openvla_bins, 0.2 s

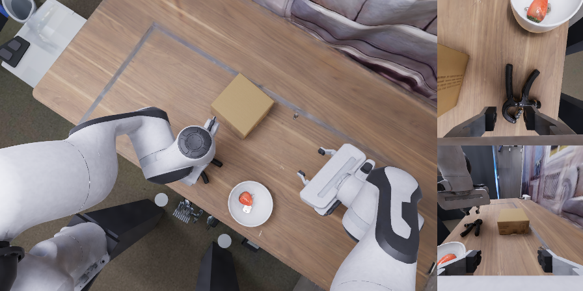R 267 50 792, -61 -51 60, 69 -71 10, 77. L -55 26 857, -2 12 99, -43 89 -11, 35. Camera 961, 1 -13 -99

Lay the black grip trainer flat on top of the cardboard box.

128 128 128 128 128 128 255 132 133 143 128 128 128 112
